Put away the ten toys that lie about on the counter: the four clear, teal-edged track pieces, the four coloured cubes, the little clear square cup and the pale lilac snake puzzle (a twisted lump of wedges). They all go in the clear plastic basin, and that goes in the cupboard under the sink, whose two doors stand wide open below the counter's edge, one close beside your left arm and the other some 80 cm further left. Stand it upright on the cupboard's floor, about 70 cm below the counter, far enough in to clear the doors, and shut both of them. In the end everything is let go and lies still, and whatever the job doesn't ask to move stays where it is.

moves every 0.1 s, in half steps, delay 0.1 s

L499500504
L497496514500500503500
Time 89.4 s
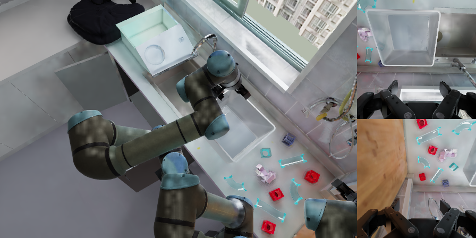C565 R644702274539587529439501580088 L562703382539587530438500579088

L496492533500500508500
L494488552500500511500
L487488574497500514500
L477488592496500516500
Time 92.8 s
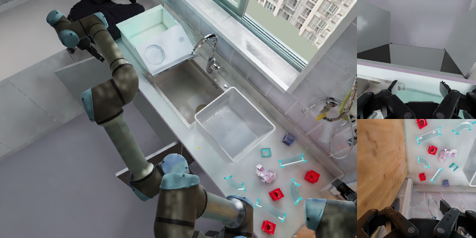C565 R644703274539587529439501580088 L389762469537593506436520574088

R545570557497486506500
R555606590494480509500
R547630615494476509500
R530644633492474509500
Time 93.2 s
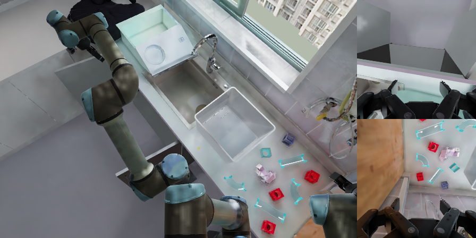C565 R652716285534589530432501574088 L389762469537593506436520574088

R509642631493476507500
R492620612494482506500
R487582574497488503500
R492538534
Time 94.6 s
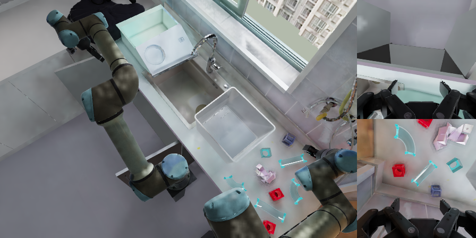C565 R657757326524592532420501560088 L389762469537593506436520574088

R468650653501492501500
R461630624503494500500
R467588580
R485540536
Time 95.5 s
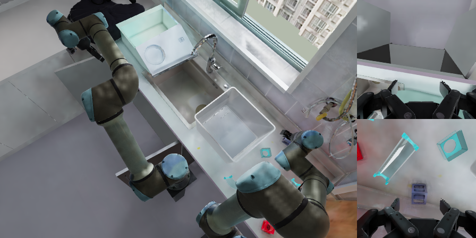C565 R650785354523591534417500556088 L389762469537593506436520574088

R504522510500500500484
R506530514500502500484
R506530514
R506530514
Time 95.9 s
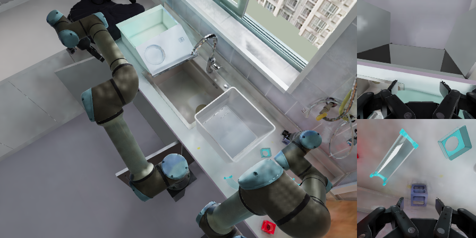C565 R651789356523591534418500557072 L389762469537593506436520574088

R507530513500502500500
R507530513
R507530513
R507532513
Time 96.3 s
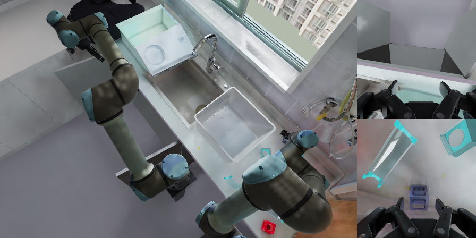C565 R652794358523591533418500558072 L389762469537593506436520574088

R507530513
R507528510
R507524510
R506522508
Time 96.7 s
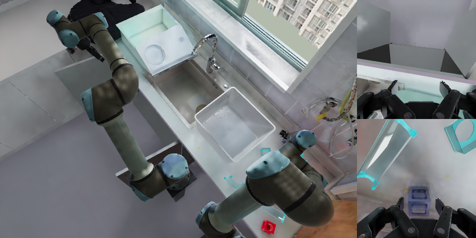C565 R653799360523591533418500558072 L389762469537593506436520574088

R504516507
R503514506
R503508503500500500460
R501504501500500500460
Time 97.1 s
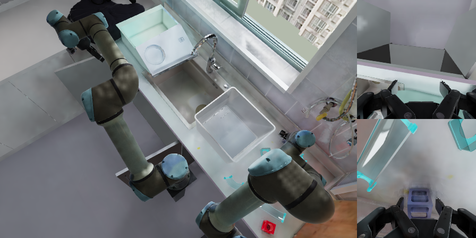C565 R654802361523591533418500558071 L389762469537593506436520574088

R500500500500500500460
R500500500500500500460
R500500500500500500460
R500500500500500500460
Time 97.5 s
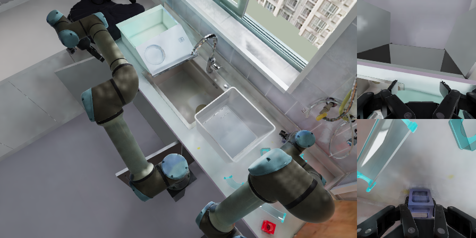C565 R654802361523591533418500558046 L389762469537593506436520574088

R500500500500500500460
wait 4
R499488499
R497478497
R497468494
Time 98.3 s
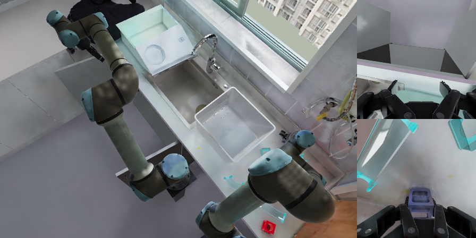C565 R654800361523591533418500558046 L389762469537593506436520574088

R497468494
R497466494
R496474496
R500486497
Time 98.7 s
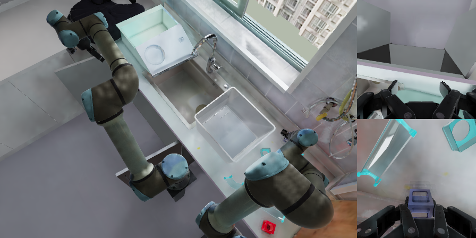C565 R653795360523591533418500558046 L389762469537593506436520574088

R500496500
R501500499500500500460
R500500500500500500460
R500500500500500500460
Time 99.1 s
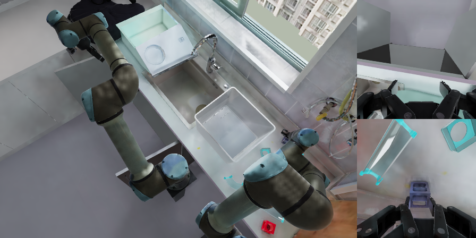C565 R653794360523591533418500558044 L389762469537593506436520574088

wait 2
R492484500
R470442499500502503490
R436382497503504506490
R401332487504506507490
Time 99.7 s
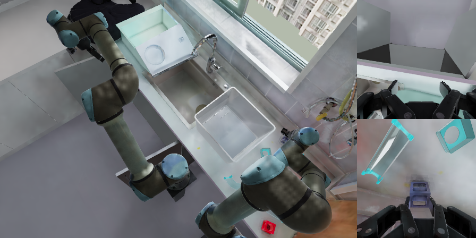C565 R650788359523592533419499558044 L389762469537593506436520574088

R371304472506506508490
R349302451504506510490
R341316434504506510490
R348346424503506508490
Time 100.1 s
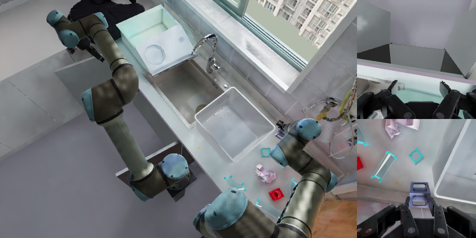C565 R627754353519592535421493561044 L389762469537593506436520574088

R373386429504506507490
R417430450501504504490
R463470478
R491494494
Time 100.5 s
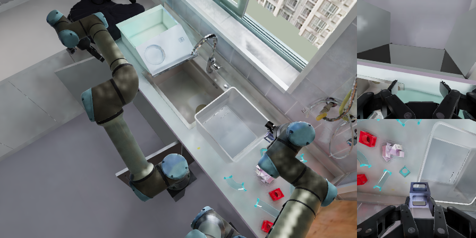C565 R606735342516592536424489564044 L389762469537593506436520574088

hold
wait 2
R502506507
R503526528497504503490
R504558559493506507490
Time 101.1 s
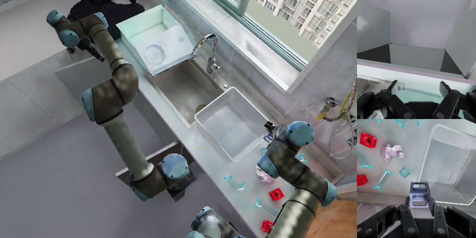C565 R606735343516592536424489564044 L389762469537593506436520574088

R501590591489510509490
R493620610486512509490
R482648622483514506490
R466670621482514504490
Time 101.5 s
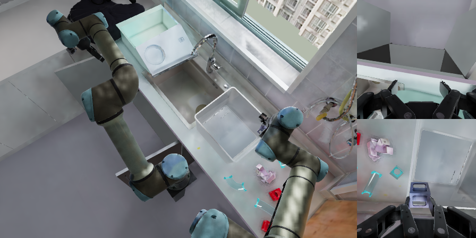C565 R605752359514595528429490570044 L389762469537593506436520574088

R453682614483514503490
R443682598484512502490
R442666577486510500490
R448634553487508499490
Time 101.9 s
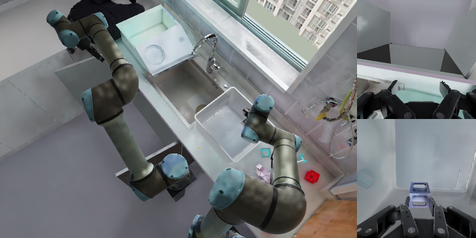C565 R597784378514598516435496576044 L389762469537593506436520574088

R465586530493506499490
R500500500500500500490
R500500500
R513470487501498501460
